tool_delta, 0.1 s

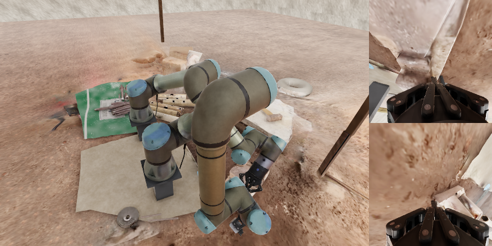R 270 890 484, 8 81 58, -63 -41 66, 0. L 287 848 540, -49 77 -41, 72 10 -68, 0. Camera 732, 0 60 80, 100 0 0

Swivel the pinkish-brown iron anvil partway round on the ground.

R501508501500500502500 L499494499502498501501
